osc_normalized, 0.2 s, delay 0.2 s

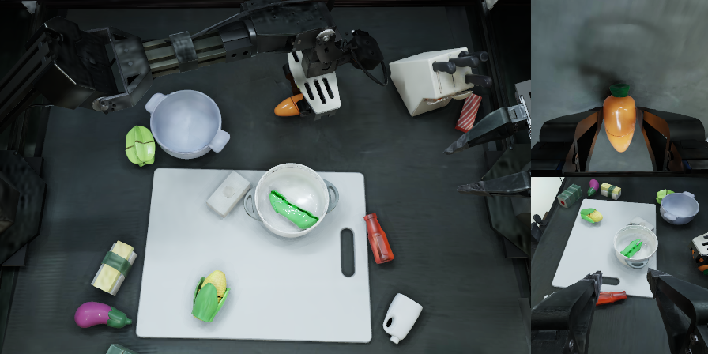R -23 -231 237, -9 89 -45, 99 10 0, 42. L 190 -67 21, 0 0 -100, -96 -29 0, 33. Camera -225 13 761, 35 -2 -94, -2 -100 1

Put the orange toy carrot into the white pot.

[0.000, 0.000, 0.000, 0.000, 0.000, 0.000, -0.39, -0.209, 0.020, 0.183, -0.035, -0.009, -0.273, 1.00]
